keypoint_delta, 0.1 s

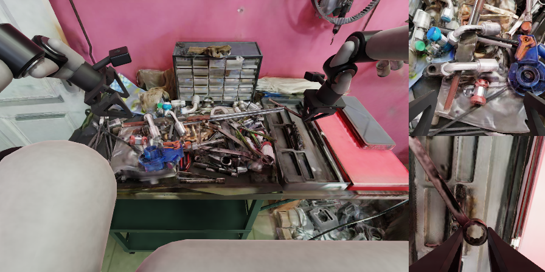R 333 414 493, -11 98 19, 99 9 10, 25. L -203 317 430, 54 82 19, 34 0 -94, 89. Base. Camera 505, 0 71 70, 100 0 0

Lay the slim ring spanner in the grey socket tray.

R501515505526501510476496504 L500500500498500504501500495
